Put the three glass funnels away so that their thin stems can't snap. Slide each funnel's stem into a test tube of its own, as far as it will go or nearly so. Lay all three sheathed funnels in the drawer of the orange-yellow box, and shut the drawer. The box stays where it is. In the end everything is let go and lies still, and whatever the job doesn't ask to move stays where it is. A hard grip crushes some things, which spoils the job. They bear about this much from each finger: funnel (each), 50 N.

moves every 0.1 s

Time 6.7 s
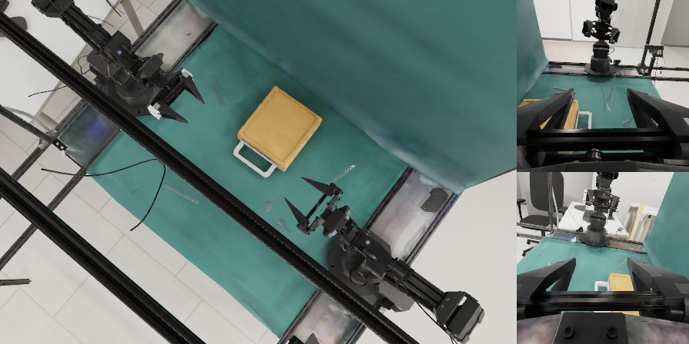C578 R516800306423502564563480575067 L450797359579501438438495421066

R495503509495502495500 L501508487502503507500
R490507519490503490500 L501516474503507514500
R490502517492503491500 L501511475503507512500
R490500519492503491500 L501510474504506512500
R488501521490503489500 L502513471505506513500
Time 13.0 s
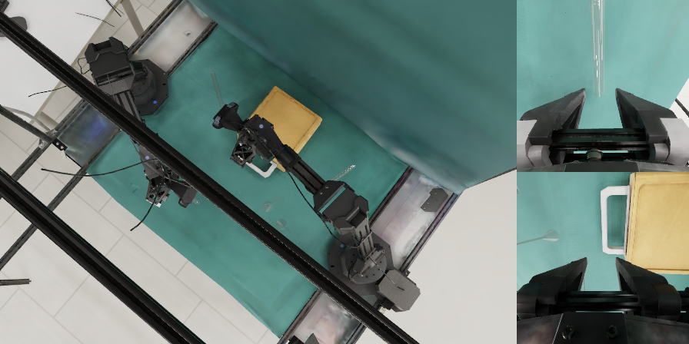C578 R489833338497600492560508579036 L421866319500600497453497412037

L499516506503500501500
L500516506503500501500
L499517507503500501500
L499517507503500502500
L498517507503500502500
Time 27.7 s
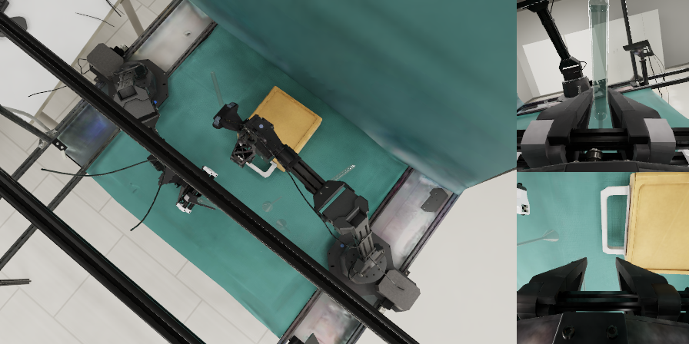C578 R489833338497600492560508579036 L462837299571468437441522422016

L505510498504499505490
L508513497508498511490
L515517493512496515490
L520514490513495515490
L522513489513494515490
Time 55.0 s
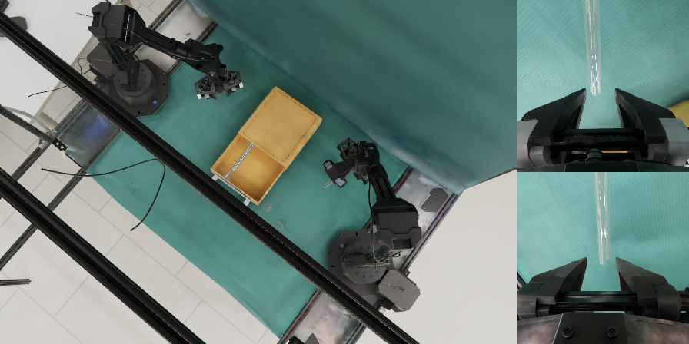C578 R571868335500600499443501582036 L461867397503600499597497526035

L496507502
L496507502
L497507502
L497507502
L497505502
L499502501
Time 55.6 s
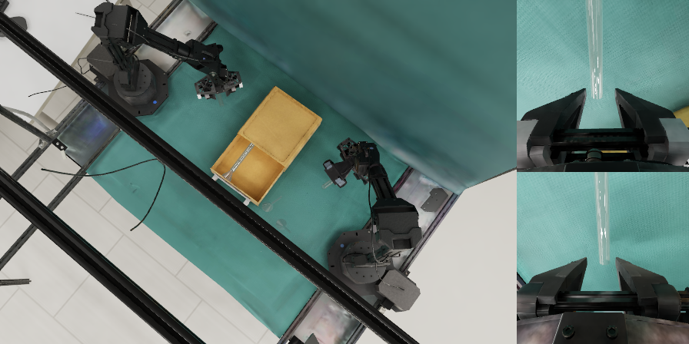C578 R571868335500600499443501582036 L460868398501600499596499527035

hold
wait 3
L498503500
L498506500
L497506500
L498506500
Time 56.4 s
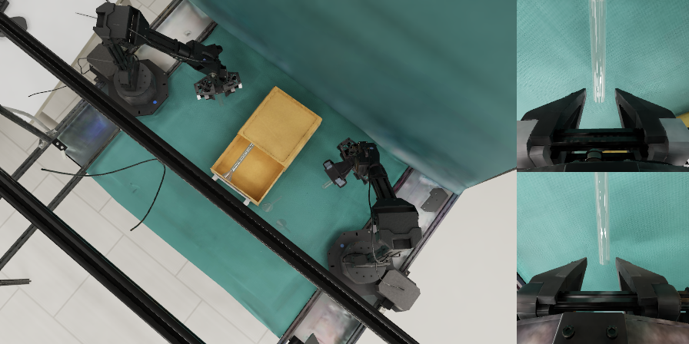C578 R571868335500600499443501582036 L459870398500600499596500527035

L497506499
L498505499
L498506499
L498507499
L497505499
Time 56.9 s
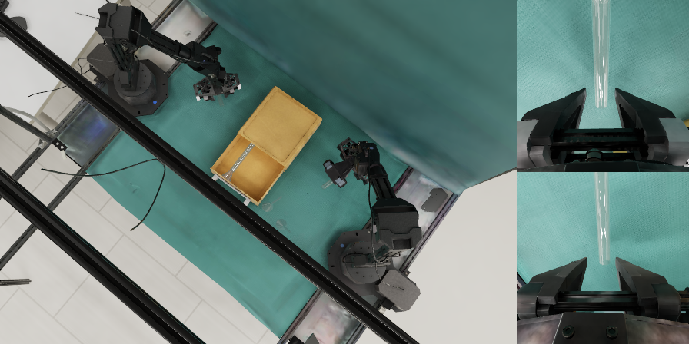C578 R571868335500600499443501582036 L458873398500600499596500527035

L498506499
L499507498
L499507498
L500507499
L499507499
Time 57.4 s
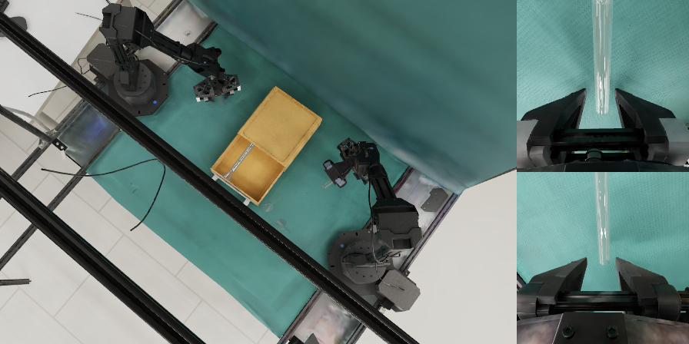C578 R571868335500600499443501582036 L458875398500600499596500527035

L499506499
L499506499
L500505499
L500500500
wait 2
L500498500
L500497500
L500497500
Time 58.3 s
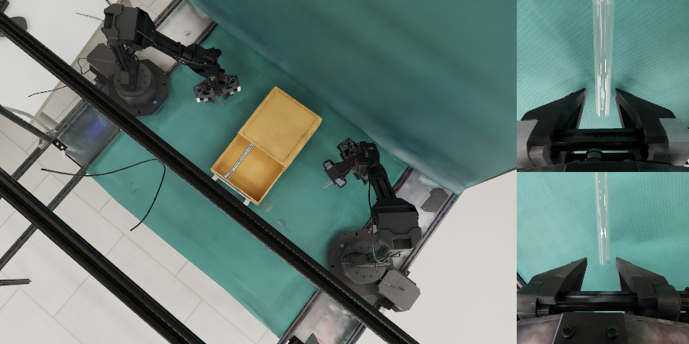C578 R571868335500600499443501582036 L458876398500600499596500527035

L501498500500500499465
L502498500500500499465
L501498500500500499478
L501498500500500499485
L501498500500500499485
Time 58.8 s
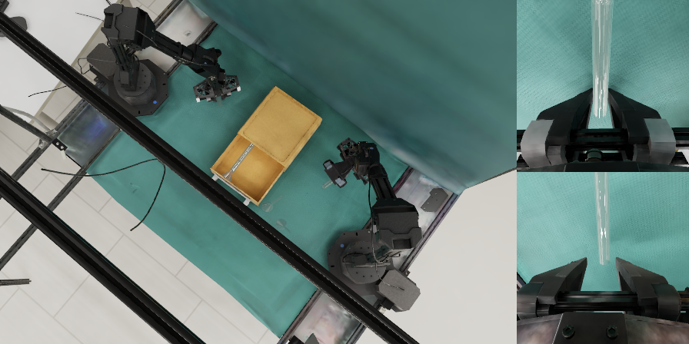C578 R571868335500600499443501582036 L458876398500600499596500527016

L501498500500500499485
hold
hold
hold
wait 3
L502494502503503498490
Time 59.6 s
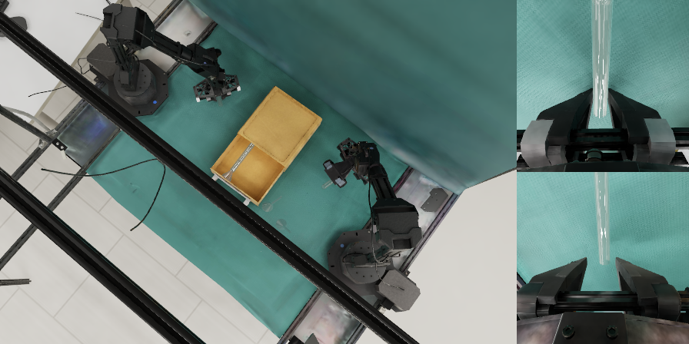C578 R571868335500600499443501582036 L458876399501600499596499527016

L505488505506506496490
L510479503511511493490
L512473500513513491490
L516468490515515490490
L519466483515516489490
